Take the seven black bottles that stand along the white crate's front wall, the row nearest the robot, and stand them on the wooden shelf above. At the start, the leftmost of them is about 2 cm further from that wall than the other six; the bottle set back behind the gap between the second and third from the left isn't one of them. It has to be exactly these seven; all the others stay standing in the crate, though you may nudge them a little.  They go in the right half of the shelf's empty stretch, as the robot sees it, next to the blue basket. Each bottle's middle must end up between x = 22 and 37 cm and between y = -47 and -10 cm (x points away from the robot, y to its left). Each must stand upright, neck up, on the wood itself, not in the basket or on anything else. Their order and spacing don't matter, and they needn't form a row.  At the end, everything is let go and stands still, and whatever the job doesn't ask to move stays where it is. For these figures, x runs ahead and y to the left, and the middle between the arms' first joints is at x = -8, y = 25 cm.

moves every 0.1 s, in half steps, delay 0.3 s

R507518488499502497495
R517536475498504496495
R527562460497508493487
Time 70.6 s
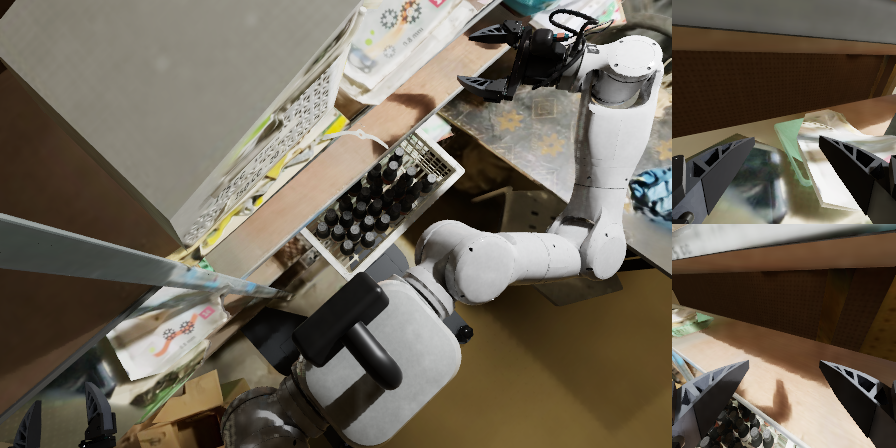C579 R564669366409528531532499595089e617682273 L389665214466526591594501535090e476690136

R532578451496508491490e503490413
R535596442495510490483e500482400
R538610437491512488488
R536618437491512488484
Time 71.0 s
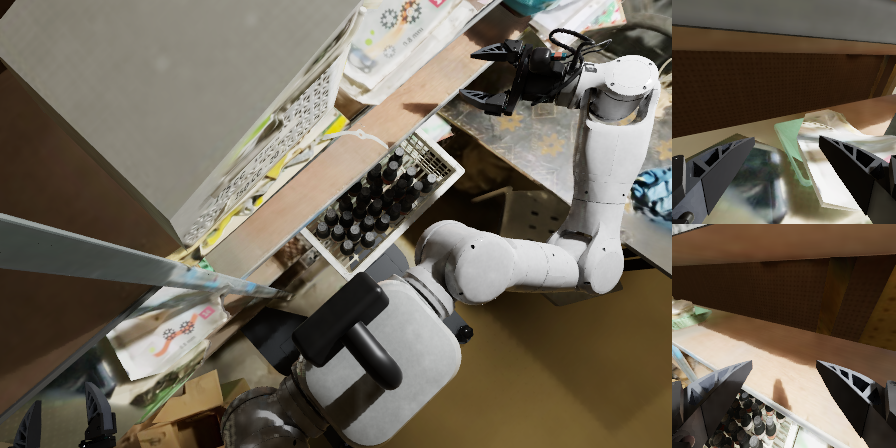C579 R568679359412532535536498593076e616684264 L389665214466526591594501535090e476690136

R529620440491512488490
R524624445491512488488e478486424
R519624449493512489492e480482432
R517628449490512489490
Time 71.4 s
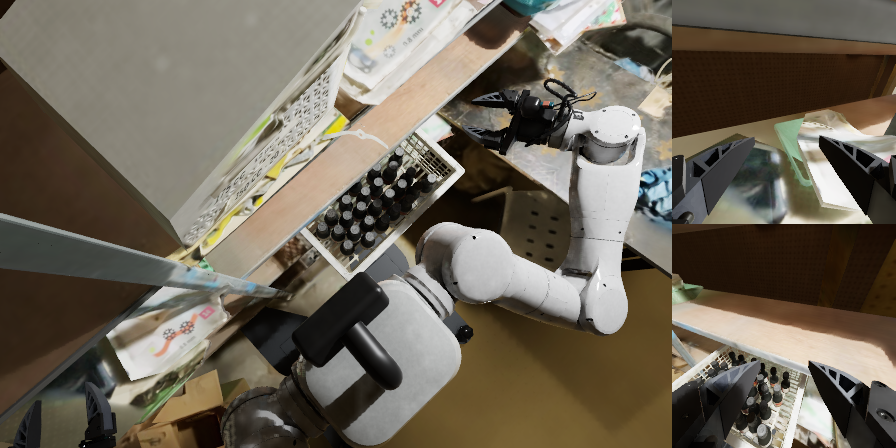C579 R575702347419542540543499590057e614683246 L389665214466526591594501535090e476690136

R510628452490512489494
R506618459492512490493
R502606466492510493495
R502588473494508494495
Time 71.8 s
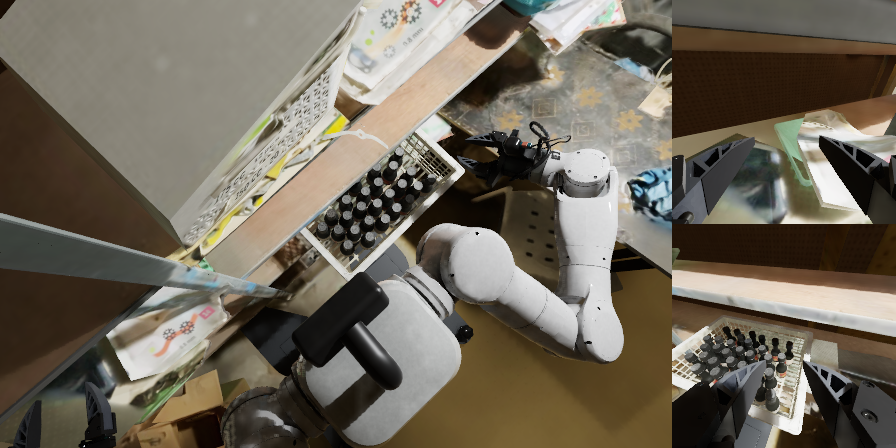C579 R579728338427552544551499586045e609683235 L389665214466526591594501535090e476690136

R503574476496506495500
R501556482497506498500
R503542488497504498500
R501522494
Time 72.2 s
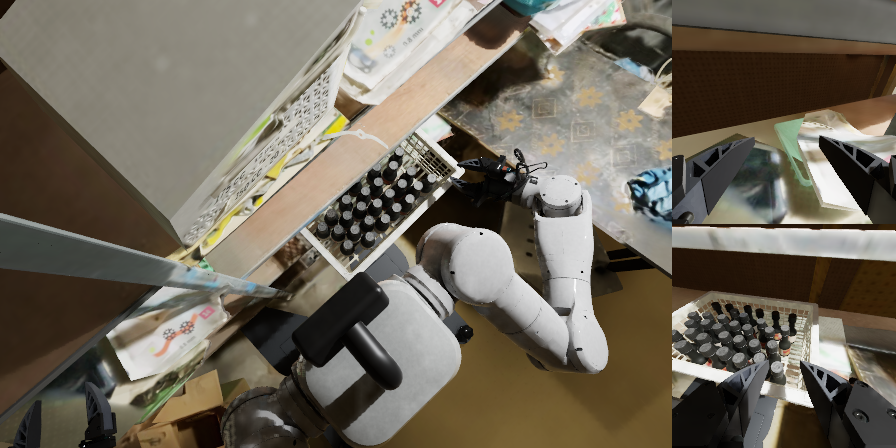C579 R580747332432558546555499583039e605686230 L389665214466526591594501535090e476690136

R499508497
hold
hold
hold
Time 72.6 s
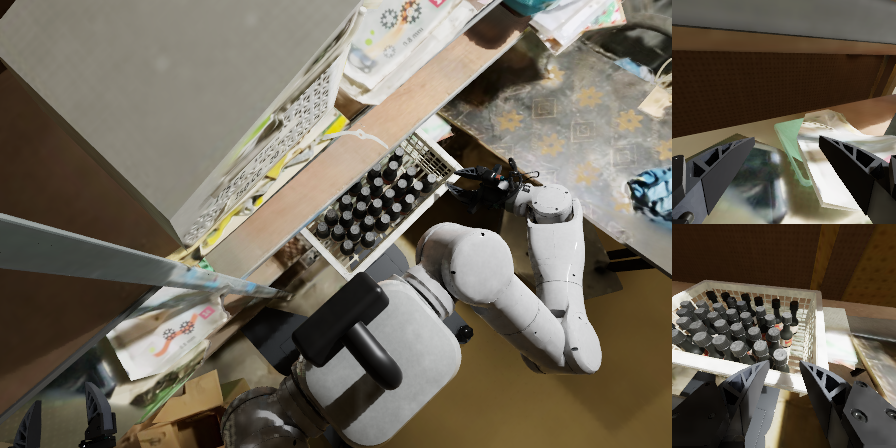C579 R580752331434559546557500582039e603687229 L389665214466526591594501535090e476690136

R481516507494512491500
R465530516487522483500
R446530516484522483500
R447532517486522485500
R458532515492514490500
R470532510495506497500
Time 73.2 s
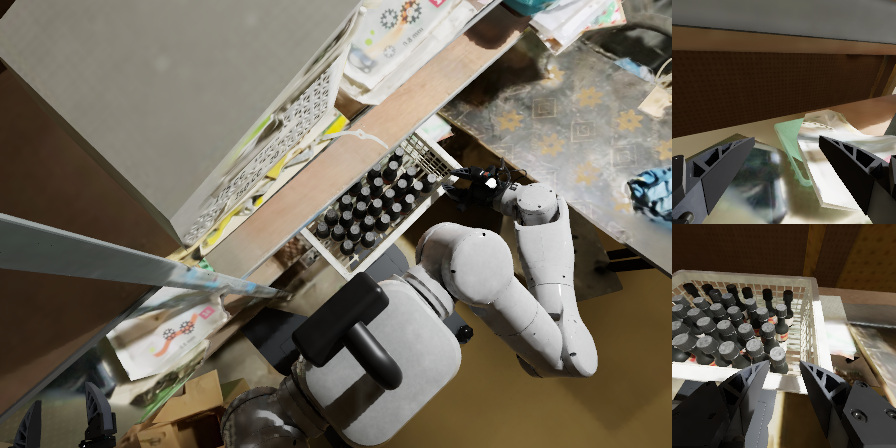C579 R576758333447569549568500574039e602689228 L389665214466526591594501535090e476690136

R487528506
R492522505
R498512503500500500474
R499504502500498500474
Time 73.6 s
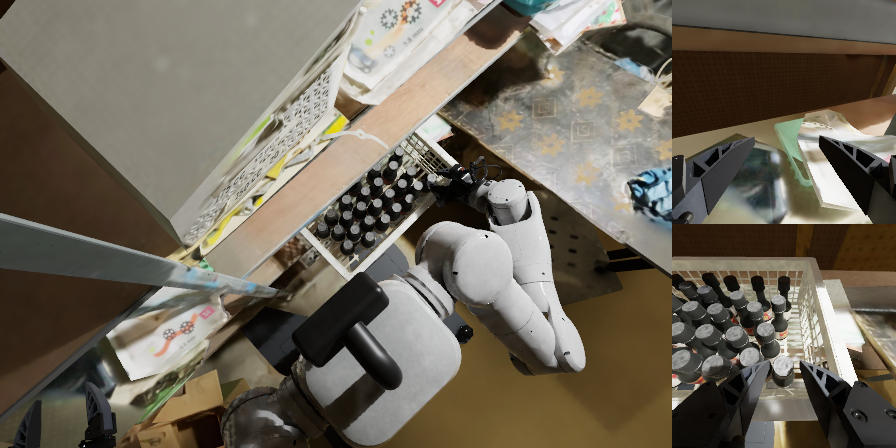C579 R570764335454574549573500569039e600692229 L389665214466526591594501535090e476690136

R500500500500498500485
R500500500500500500487
R500500500500500500487
R500500500500500500487
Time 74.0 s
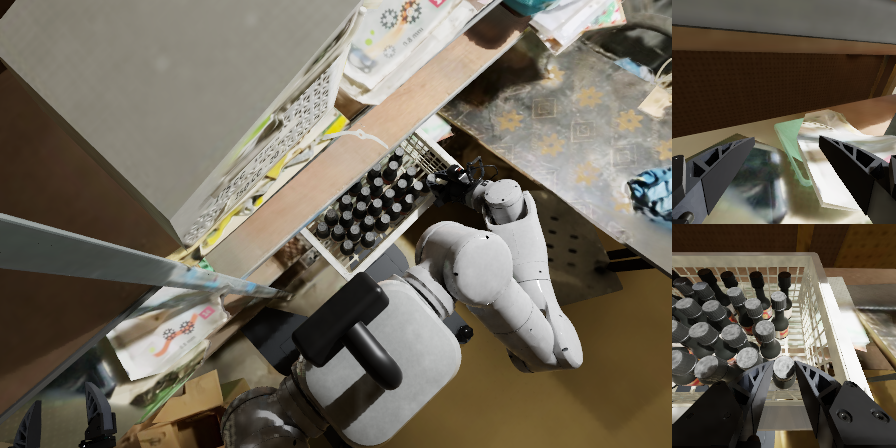C579 R570766336454574549573500569026e600693229 L389665214466526591594501535090e476690136

R502480501
R502462504
R506436506502490501490
R507422504502480501490
R512400507504474500490
R510384506504470500490
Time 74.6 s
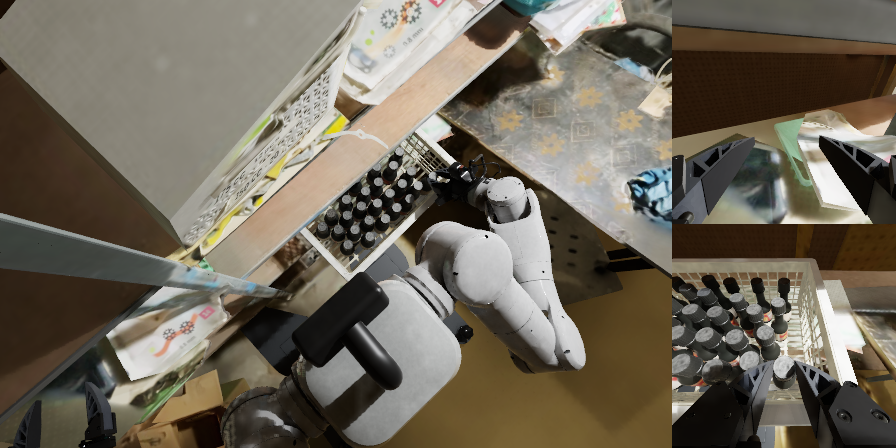C579 R570759336452574547571501570026e602690230 L389665214466526591594501535090e476690136

R510370506504472500490
R504364505506476501490
R490364497507482504490
R477366488508484507490
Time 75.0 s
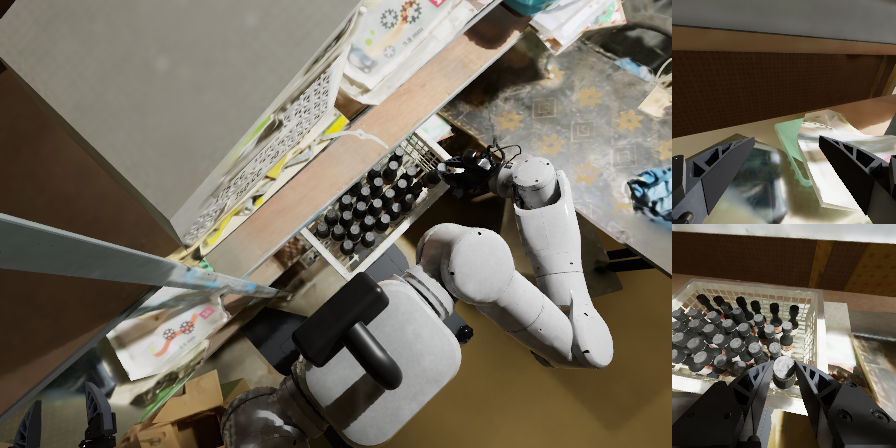C579 R571737336442572538556501583026e608682233 L389665214466526591594501535090e476690136

R470366484508484510490
R467368485506486509490
R463368487506488509490
R461368488508486510490e520452517
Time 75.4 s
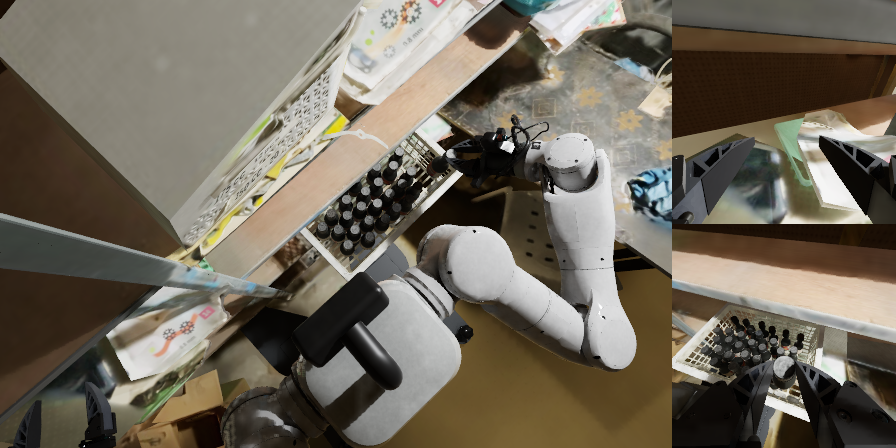C579 R567709334433566534546501589026e612675235 L389665214466526591594501535090e476690136

R441398513506490506490e530452544
R422430539503494499490
R407464549501494498490
R412490557500496496490
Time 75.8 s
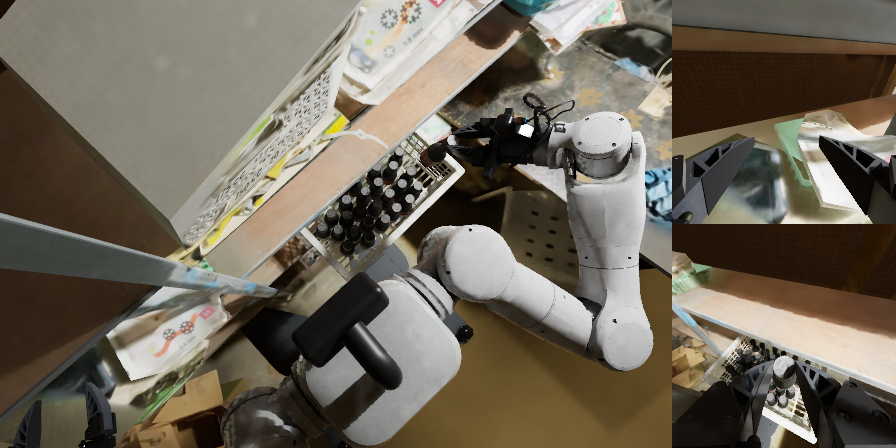C579 R559684333427560532540500592026e616670241 L389665214466526591594501535090e476690136

R421502550498498496490e520476591
R430504542e512470580
R446510531497498493490
R456510527497500493490
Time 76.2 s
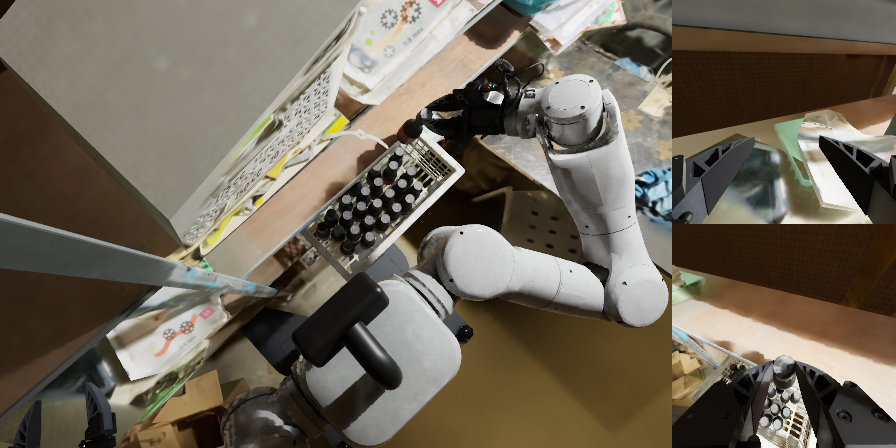C579 R542680345427561531539500592026e621667258 L389665214466526591594501535090e476690136

R468510518497498493490
R479512508497498493490e503458523
R491508504e501460505
R498504499
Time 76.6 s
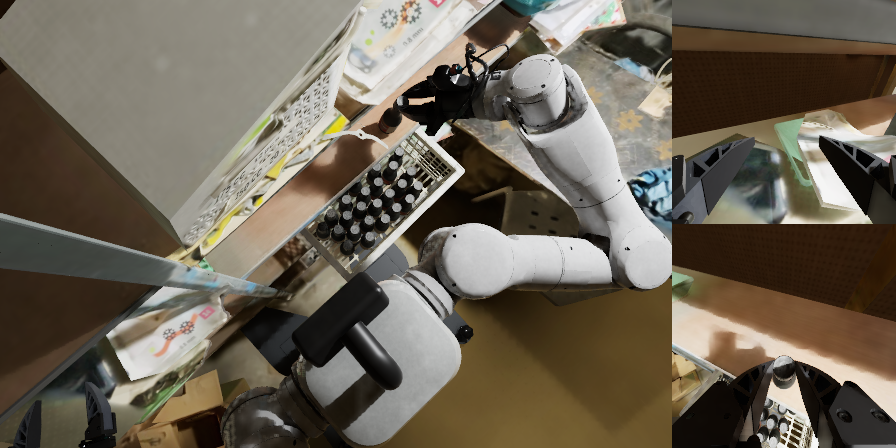C579 R533682350430565530539500592026e622662270 L389665214466526591594501535090e476690136

hold
hold
hold
hold
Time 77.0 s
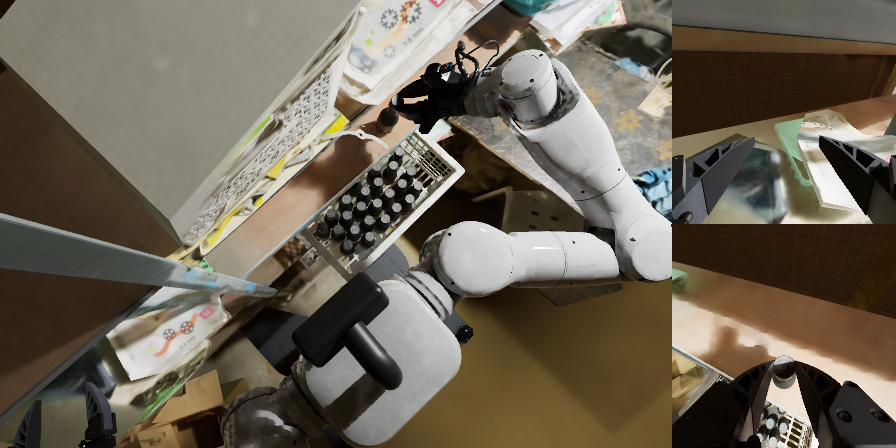C579 R532683351432567530539500592026e622658272 L389665214466526591594501535090e476690136

R498502499
R498508499
R498512499
R500512500e502470489
R502510501e501464487
R504512500
R500500500500500500490
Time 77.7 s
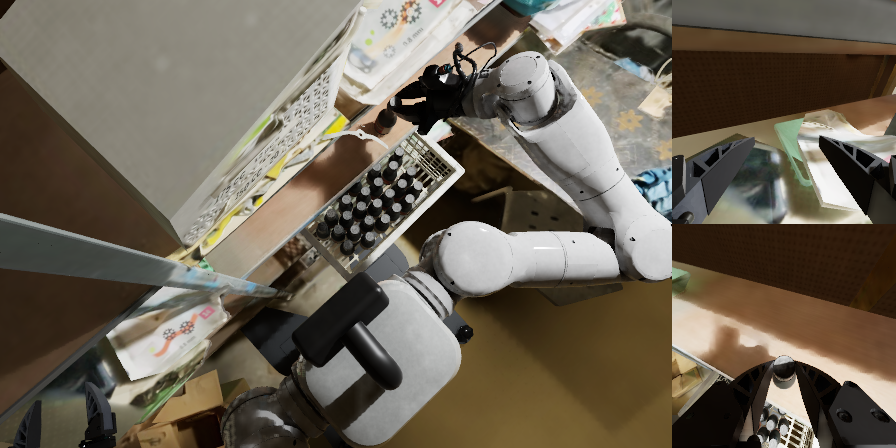C579 R531685351431566529538500592026e622657271 L389665214466526591594501535090e476690136

hold
hold
hold
hold
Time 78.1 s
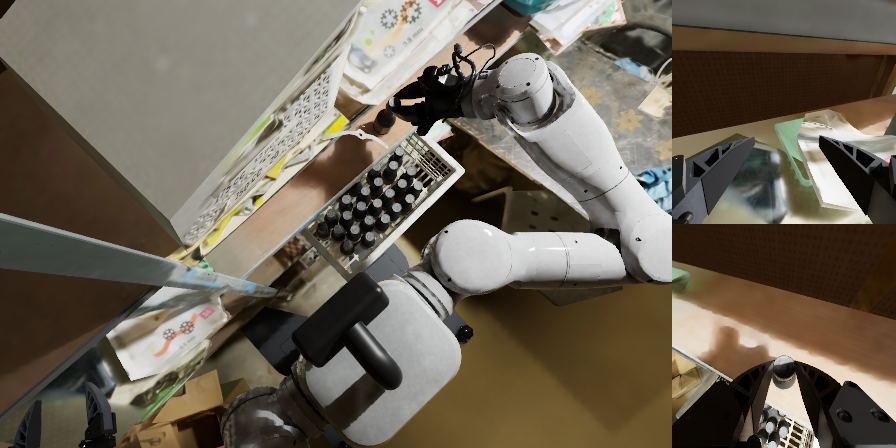C579 R531685351431566529538499592026e622654271 L389665214466526591594501535090e476690136

R500502500500500500514
R501502498500500500511
R501502498500500500508
Re500488496
Re499488497
hold
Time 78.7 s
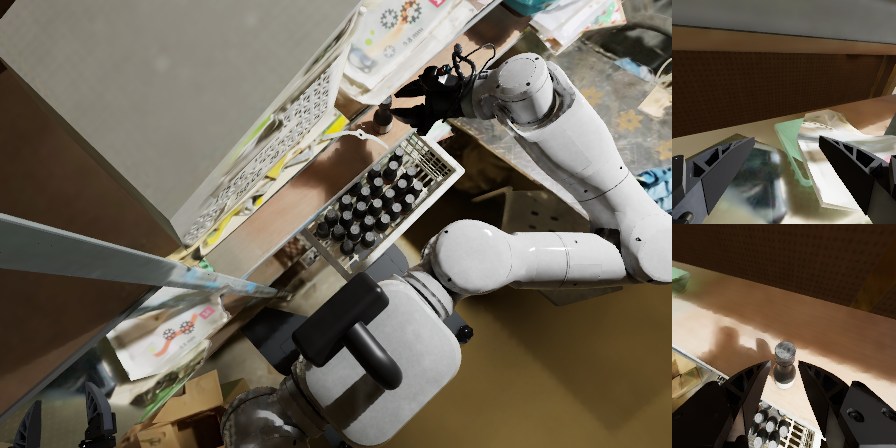C579 R531685351431566529538499592036e622654270 L389665214466526591594501535090e476690136

hold
R517498491
R530496481501498503500
R552494468502498504500
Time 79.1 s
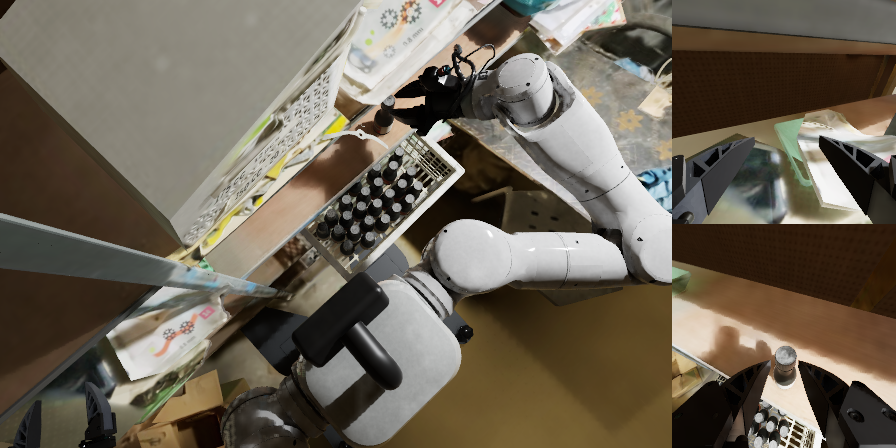C579 R531685351431566529538499592036e622652268 L389665214466526591594501535090e476690136

R568494457501496505500
R589498446503496507500
R603500441503498507500
R596540446501506505500
